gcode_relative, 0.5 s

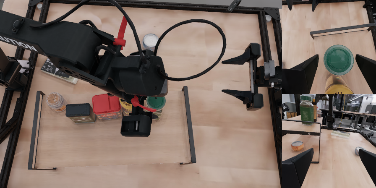R 6 -213 159, 2 99 -13, 99 0 12, 80. L -111 -6 245, -1 -56 -83, -100 2 -1, 66. Camera -270 23 751, 33 1 -94, 6 -100 1

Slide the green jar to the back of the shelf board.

T2 G91 G1 X0.3 Y0.3 Z-0.1 A-0.3 B0.0 C0.0 S30.0
